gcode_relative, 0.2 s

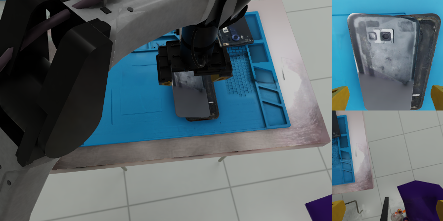R 277 -354 320, 47 1 -88, 1 -100 -1, 94. L 345 15 50, 0 0 -100, 13 -99 0, 84. Camera 42 61 570, 40 1 -92, 3 -100 1

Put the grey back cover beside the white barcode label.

T2 G91 G1 X-0.4 Y0.2 Z-6.3 A0.2 B0.6 C-0.2 S84.6
